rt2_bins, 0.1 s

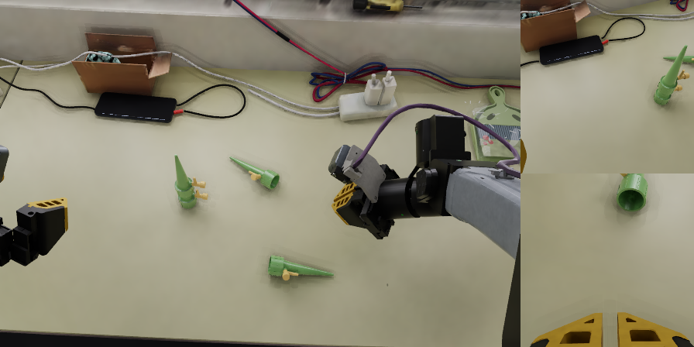R 355 -91 64, 24 69 -68, 94 -34 -1, 4. L 259 317 215, 82 -31 -47, -34 -94 1, 93. Camera 1 7 699, 53 4 -84, 8 -100 0

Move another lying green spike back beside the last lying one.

0 128 128 126 128 128 127 245 128 128 128 128 128 128 0
